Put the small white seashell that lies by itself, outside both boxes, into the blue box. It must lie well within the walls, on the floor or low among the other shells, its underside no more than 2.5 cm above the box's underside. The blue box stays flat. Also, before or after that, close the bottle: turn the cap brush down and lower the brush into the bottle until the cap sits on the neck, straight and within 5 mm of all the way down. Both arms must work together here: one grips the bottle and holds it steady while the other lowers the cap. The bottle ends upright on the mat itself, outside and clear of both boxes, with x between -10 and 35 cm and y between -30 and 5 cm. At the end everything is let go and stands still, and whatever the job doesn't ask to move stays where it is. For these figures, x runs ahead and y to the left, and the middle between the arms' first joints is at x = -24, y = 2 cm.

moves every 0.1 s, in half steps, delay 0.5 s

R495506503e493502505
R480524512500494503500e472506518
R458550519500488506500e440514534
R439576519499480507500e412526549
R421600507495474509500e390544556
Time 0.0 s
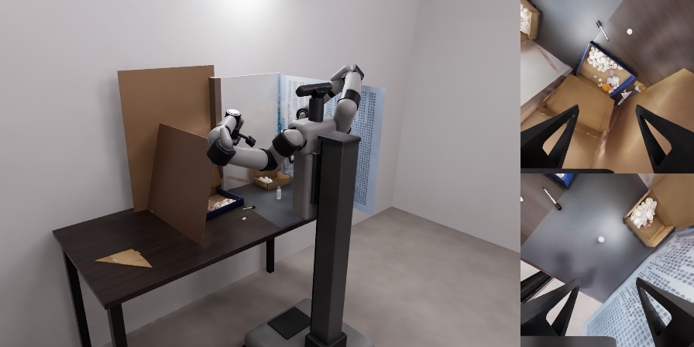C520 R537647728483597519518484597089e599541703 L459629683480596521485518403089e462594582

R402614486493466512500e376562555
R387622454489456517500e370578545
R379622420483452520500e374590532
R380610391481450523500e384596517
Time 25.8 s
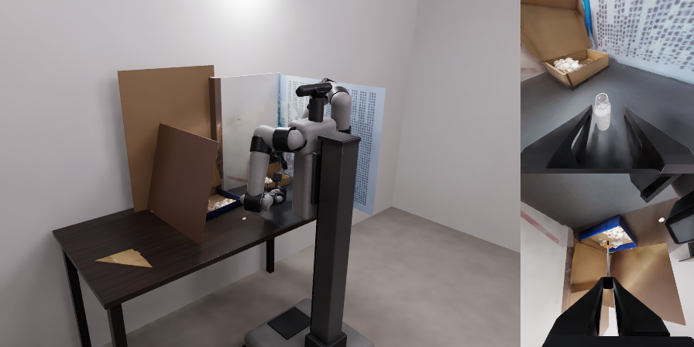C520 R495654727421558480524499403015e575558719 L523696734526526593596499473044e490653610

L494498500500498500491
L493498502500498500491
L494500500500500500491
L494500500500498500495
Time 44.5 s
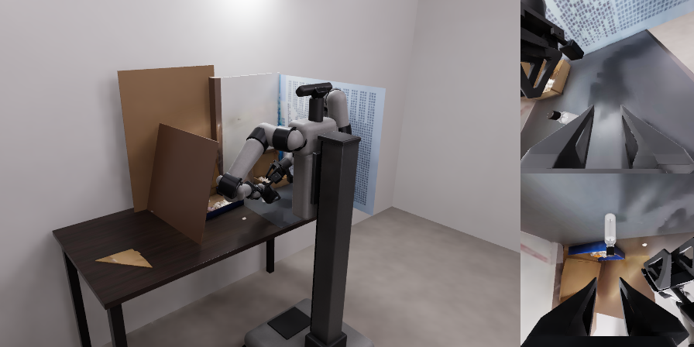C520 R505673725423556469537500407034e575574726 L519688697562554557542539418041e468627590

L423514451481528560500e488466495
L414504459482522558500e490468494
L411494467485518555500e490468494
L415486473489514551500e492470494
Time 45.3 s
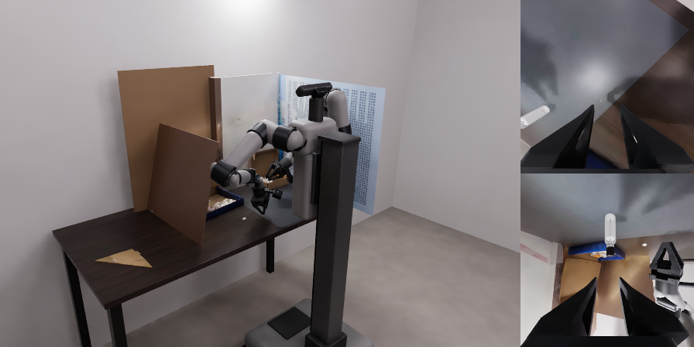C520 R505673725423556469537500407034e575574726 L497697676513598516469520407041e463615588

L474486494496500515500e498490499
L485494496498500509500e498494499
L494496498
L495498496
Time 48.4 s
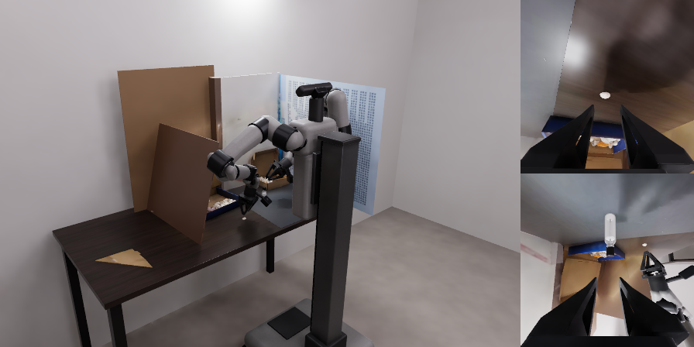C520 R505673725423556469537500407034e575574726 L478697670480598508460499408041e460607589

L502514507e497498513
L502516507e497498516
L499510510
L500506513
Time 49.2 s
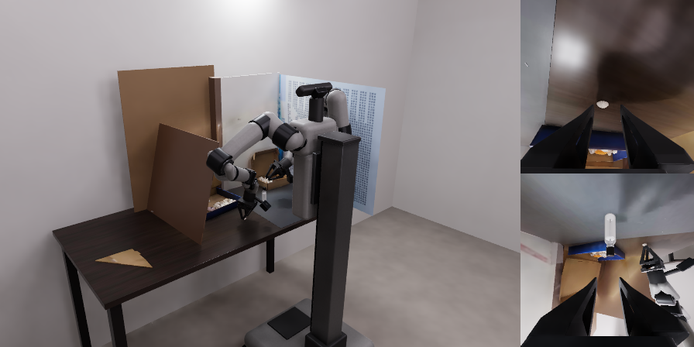C520 R505673725423556469537500407034e575574726 L477702670480598507460499409041e460606592

L502508507e498496512
L503508505e498496512
L502506507
L501506508
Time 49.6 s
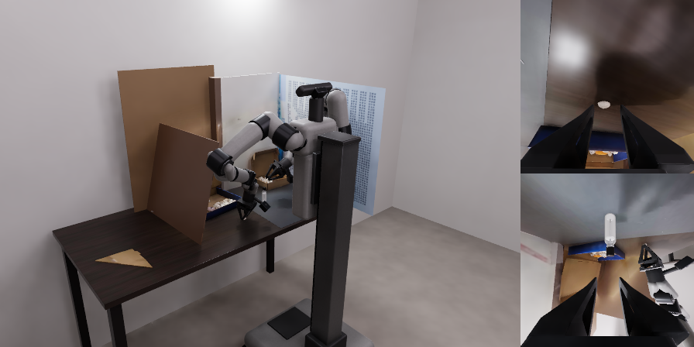C520 R505673725423556469537500407034e575574726 L477703671480598507460499409041e459607593

L503508505
L500500500500500500500
L500500500
hold
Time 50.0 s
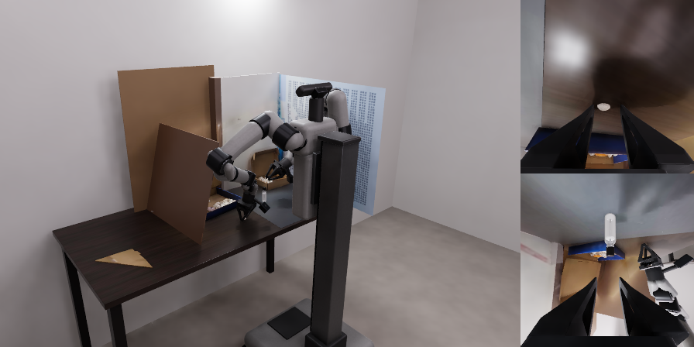C520 R505673725423556469537500407034e575574726 L477704671480598508460499409041e459607594

hold
hold
L503502500
L503502500
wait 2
L500506500
L500506500
L500506500
L500502500
L500502500500500500495
L500502500500500500495
L500502500500500500492
L500502500500500500492
L500502500500500500492
L501502498498500499492
L500502500500500500492
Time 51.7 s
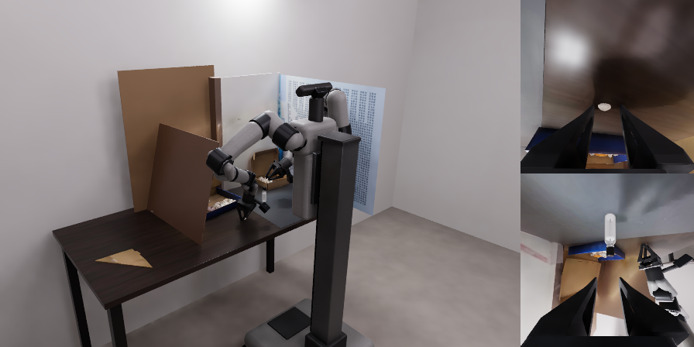C520 R505673725423556469537500407034e575574726 L477704671480598508460499408036e459607595

L498500499500500500492
L500502497500500500492
L498500499500500500492
L498500499500500500493
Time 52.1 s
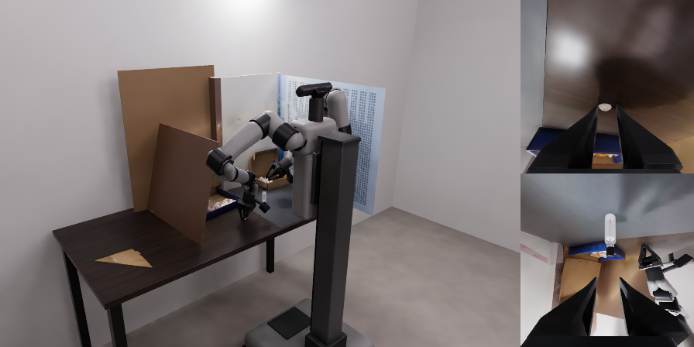C520 R505673725423556469537500407034e575574726 L477704671480598508460499408023e459607595

L498500499500500500495
L500500500500500500495
L500500500500500500506
L500504500
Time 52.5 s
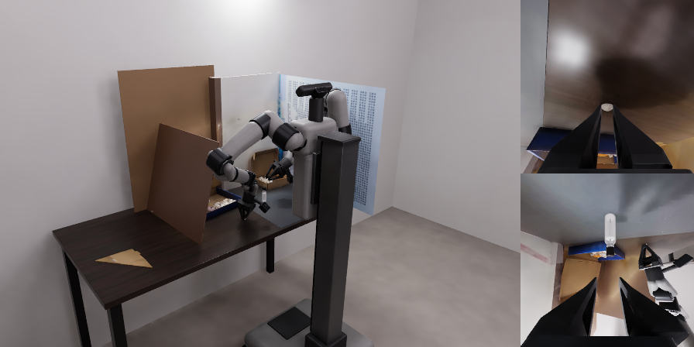C520 R505673725423556469537500407034e575574726 L477704671480598508460499408017e459607595

L498506499
L497504497
L500500500
hold
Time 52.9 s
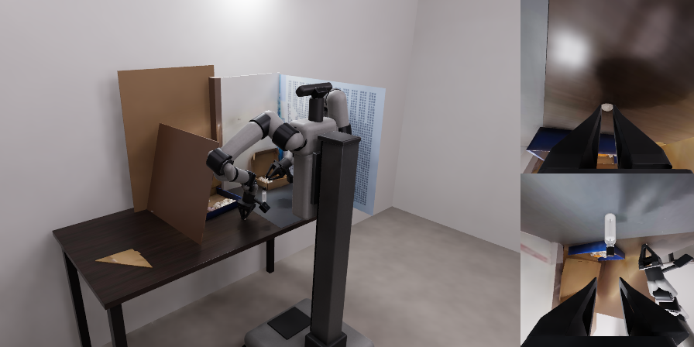C520 R505673725423556469537500407034e575574726 L477704671480598508460499408017e459607595

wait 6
L499492502
L499484502
L500466500
L498452499
L496440499
L497434495
L497456497e497456497
L495484496e497476503
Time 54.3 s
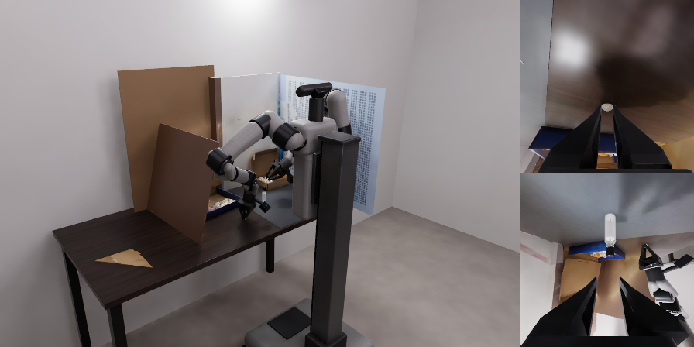C520 R505673725423556469537500407034e575574726 L478702672480598509459500409017e459605594

L493498499
L500496506
L500498506
L500498506
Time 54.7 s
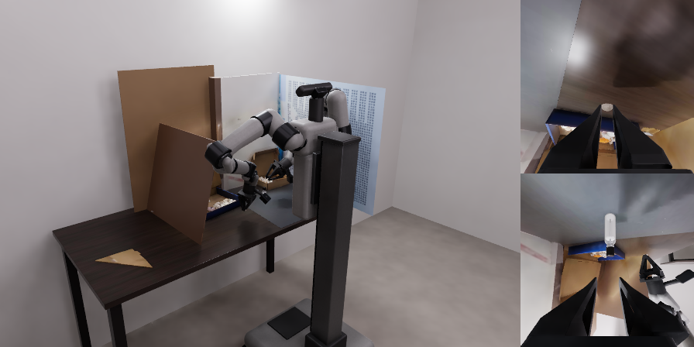C520 R505673725423556469537500407034e575574726 L478691672480598509459500409017e459599593

L500496506
L499496504
L499498504
L502498504
L502498504
L500496506
L498496506
L499496504
hold
hold
L500498503
L500498503
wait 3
L503498505504492498500
L504496511508482496500
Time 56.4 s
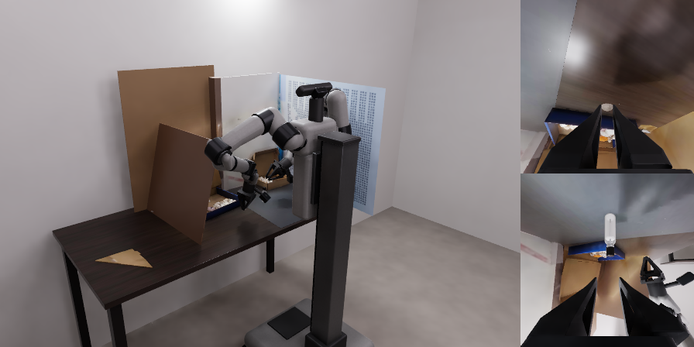C520 R505673725423556469537500407034e575574726 L477691671479598508460499409017e458597593

L507496514511472496500
L508496515514468496500
L511496515515466497500e500510513
L513494519517466496500e499510517
L512492520514468496500
L503490524517466499500
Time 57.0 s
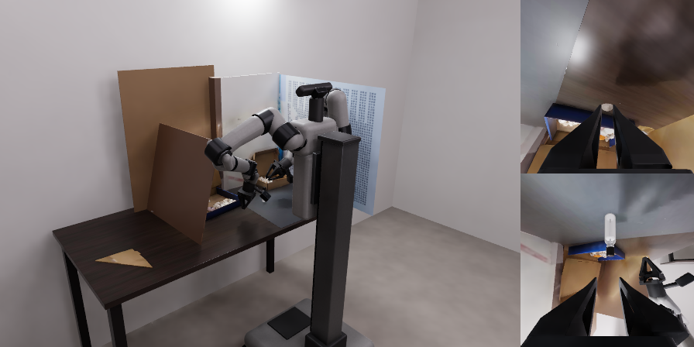C520 R505673725423556469537500407034e575574726 L477690672479597510471504404017e459597593

L513494519517466496500
L515496520515466494500
L512494520517468496500e502530525
L513494522517468496500e502528528
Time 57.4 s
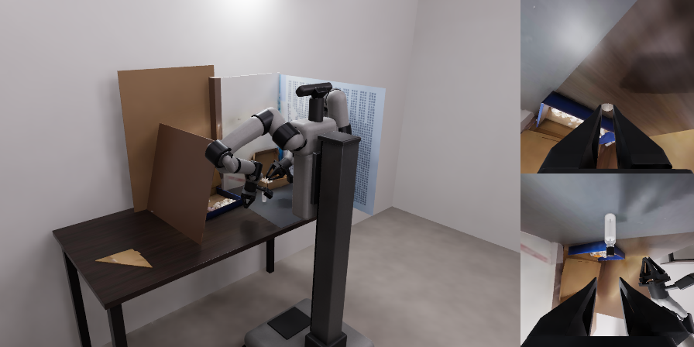C520 R505673725423556469537500407034e575574726 L478689675478596515496515401017e459601594

L509494521514468496500
L505494522515466497500
L507498519515466494500
L502498523517466496500
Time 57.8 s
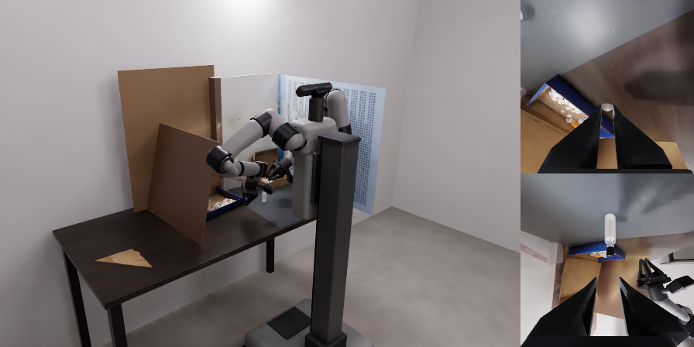C520 R505673725423556469537500407034e575574726 L479688680476595521525527407017e460608598

L491496526517464499500
L488498527515466497500
L466498531514472496500
L445502532513476497500
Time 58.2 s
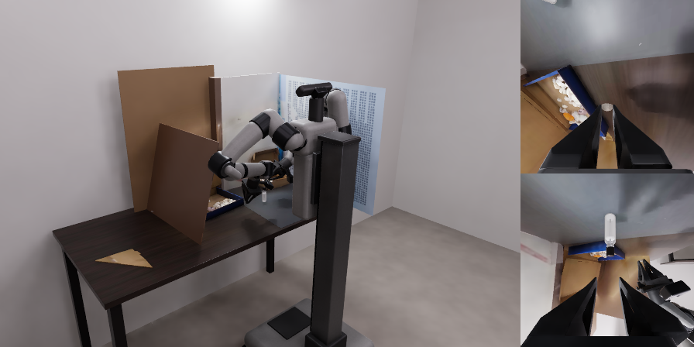C520 R505673725423556469537500407034e575574726 L480687682474594523545533417017e461614602

L448506522507480498500
L455514517503486497500
L447510523505486497500
L436508527507486498500
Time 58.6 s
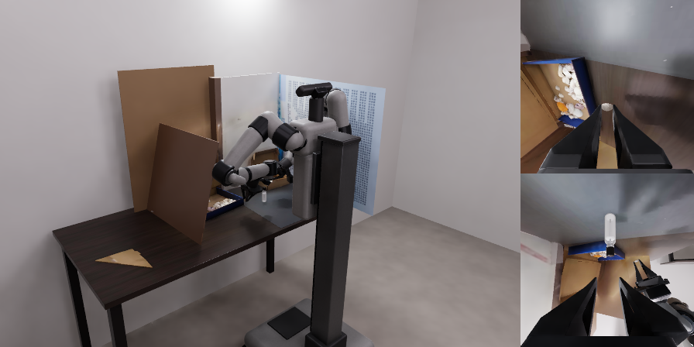C520 R505673725423556469537500407034e575574726 L474685689468591528565542437017e464624604

L464510514503492497500
L464510514503492497500
L449508523505488497500e516532506
L430506527507484498500e519536511
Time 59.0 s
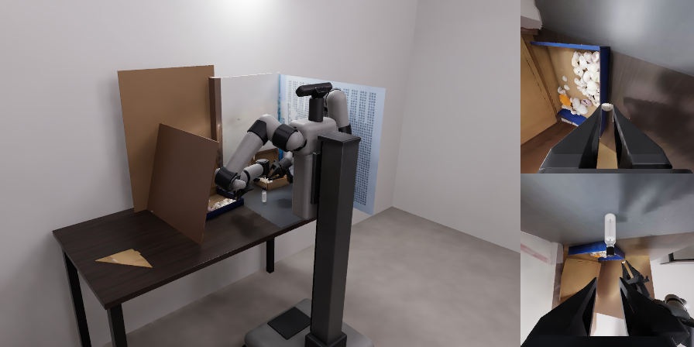C520 R505673725423556469537500407034e575574726 L463686693465590528571544446017e465628604

L467510514503492497500
L470516514501492496500
L452518523504490495500
L438516524505486497500
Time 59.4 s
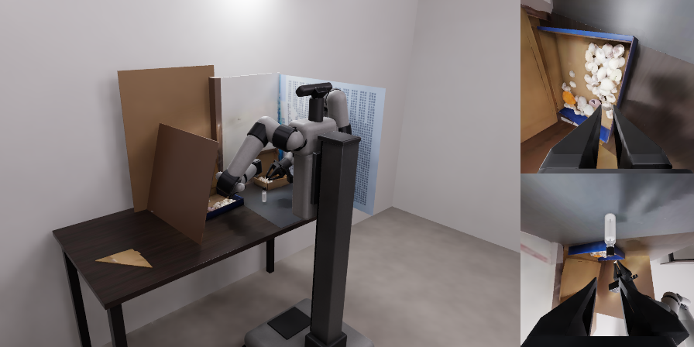C520 R505673725423556469537500407034e575574726 L452687697464589528576546453017e467632604

L453526525504492498500
L465544526
L472554521
L476552519
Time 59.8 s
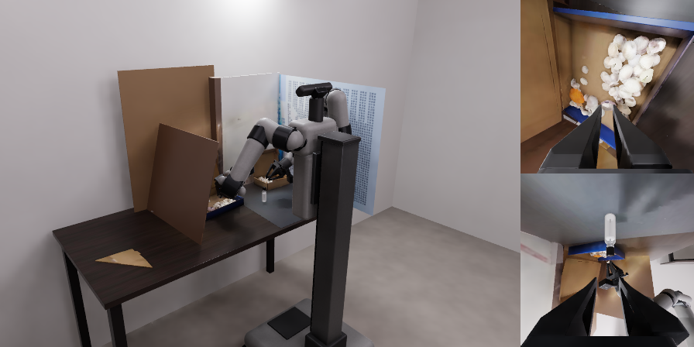C520 R505673725423556469537500407034e575574726 L442689701463589528580546460017e469637607

L488530514501498498514
L498510506501498498511
L502498504501500498507
hold
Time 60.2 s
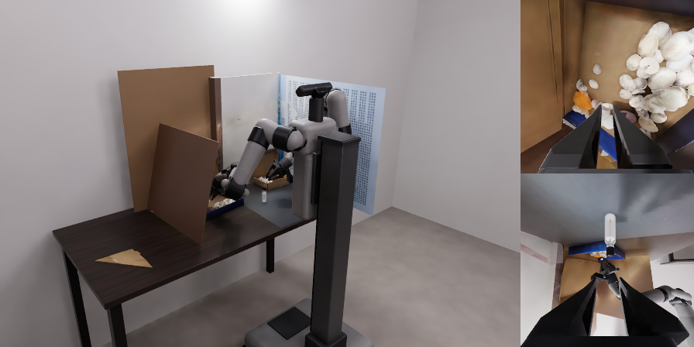C520 R505673725423556469537500407034e575574726 L432696705462588527581546464017e472641612

hold
hold
L503480497
L506464492
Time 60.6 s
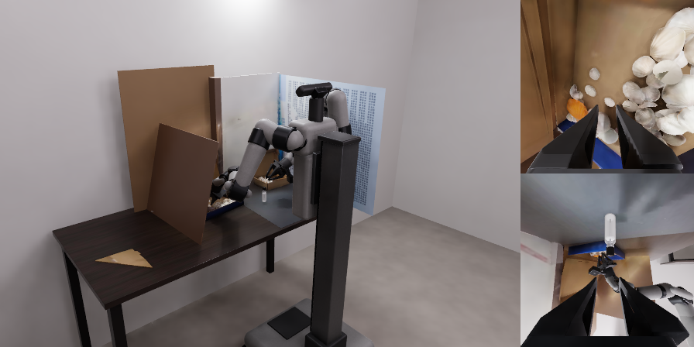C520 R505673725423556469537500407034e575574726 L431700707462589527581546464027e474643614

L524436481500500500507
L535416474499500502507
L524444487
L499482492
L496504492
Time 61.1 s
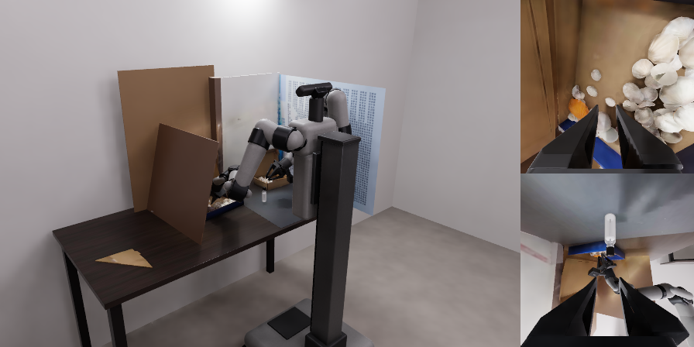C520 R505673725423556469537500407034e575574726 L431696707463588529582546465027e473642613

L499508492
L500506494
L501506493
L500506494
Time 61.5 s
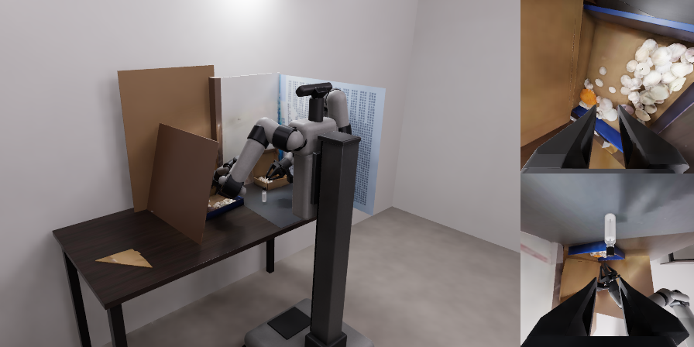C520 R505673725423556469537500407034e575574726 L436684705462587530581547466033e469637610

L500506494
L500506494
L500506494
L500506494
L501506493
L501504496
L500502497
L501502498
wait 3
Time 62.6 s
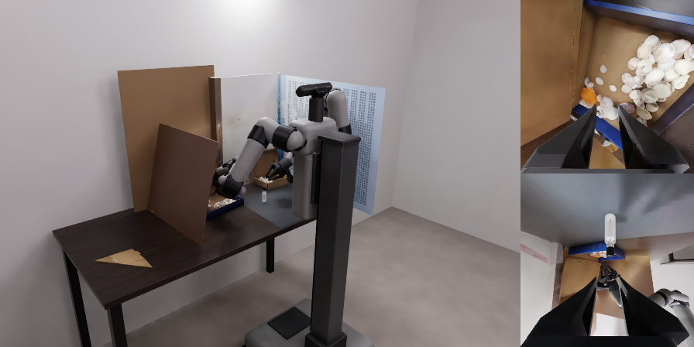C520 R505673725423556469537500407034e575574726 L436685704462588529581547465033e469637610

hold
hold
hold
hold
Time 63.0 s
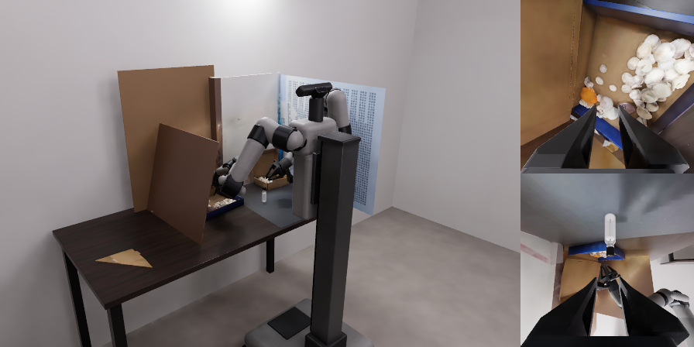C520 R505673725423556469537500407034e575574726 L436685704462588529581547465033e469637610

hold
hold
hold
hold
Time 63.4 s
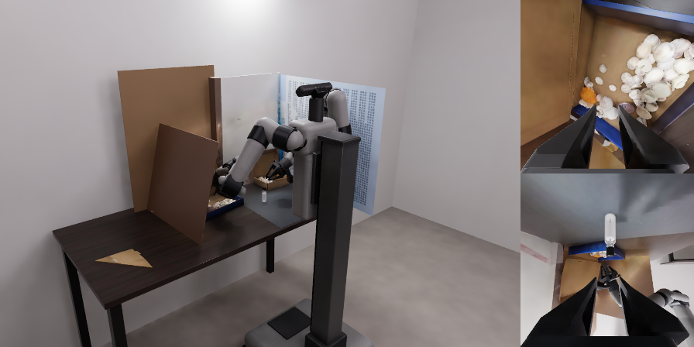C520 R505673725423556469537500407034e575574726 L436685704462588529581547465033e469637610

done
